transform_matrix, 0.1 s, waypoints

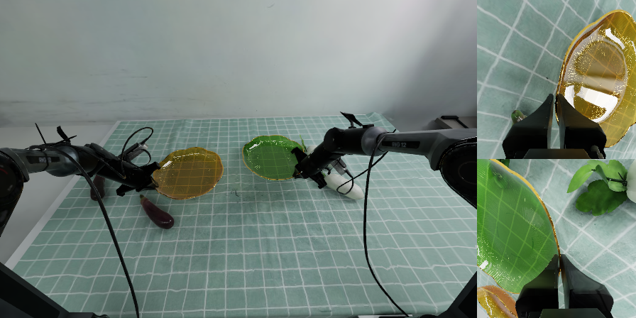R 412 -169 42, 31 22 -93, -76 -52 -38, 4. L 382 318 41, 33 -25 -91, 44 -81 38, 5. Camera 6 28 539, 70 1 -71, -1 -100 -2
right matrix: 0.570 -0.763 0.305 0.412 -0.822 -0.524 0.224 -0.169 -0.011 -0.379 -0.925 0.042; gripper: 0.004
left matrix: 0.834 0.439 0.333 0.382 0.526 -0.814 -0.246 0.318 0.163 0.380 -0.910 0.041; gripper: 0.005

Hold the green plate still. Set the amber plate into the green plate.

right matrix: 0.564 -0.765 0.309 0.412 -0.825 -0.520 0.220 -0.169 -0.008 -0.379 -0.925 0.042; gripper: 0.000
left matrix: 0.836 0.432 0.337 0.384 0.520 -0.819 -0.241 0.311 0.172 0.377 -0.910 0.061; gripper: 0.000
